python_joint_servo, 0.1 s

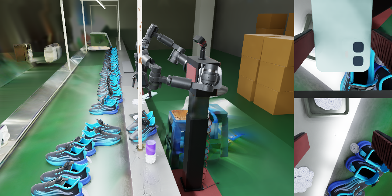R joints 32 49 -13 -93 106 72 -37, 444 -155 260, 24 10 -96, 88 40 27, 84. L joints -13 82 -18 -57 -111 91 59, 374 -29 224, -24 -17 -96, -68 73 4, 74. Camera 560 1711 847, -10 -93 -34, -99 11 0
right.servo_j([0.566, 0.858, -0.225, -1.629, 1.855, 1.255, -0.638])
right.gripper.move(0.084)
left.servo_j([-0.228, 1.437, -0.315, -0.993, -1.934, 1.585, 1.031])
left.gripper.move(0.074)

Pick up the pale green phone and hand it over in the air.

right.servo_j([0.561, 0.859, -0.228, -1.632, 1.854, 1.253, -0.633])
right.gripper.move(0.086)
left.servo_j([-0.232, 1.523, -0.243, -0.910, -1.896, 1.512, 1.036])
left.gripper.move(0.033)
